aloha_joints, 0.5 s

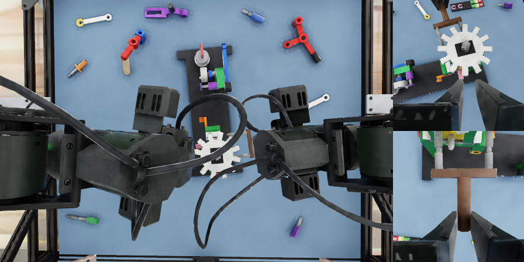R joints 5 92 86 -71 0 -3, -25 -135 200, -2 23 -97, 99 15 2, 13. L joints -5 101 110 -69 2 5, -42 45 285, -9 -50 -86, -99 17 1, 13. Camera 4 2 697, -2 3 -100, 0 -100 -3
[-0.079, 1.763, 1.915, -1.210, 0.043, 0.079, 0.16, 0.079, 1.604, 1.496, -1.246, -0.006, -0.059, 0.16]

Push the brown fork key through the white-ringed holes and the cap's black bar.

[-0.079, 1.763, 1.915, -1.210, 0.043, 0.079, 0.15, 0.130, 1.595, 1.524, -1.270, 0.000, 0.046, 0.00]
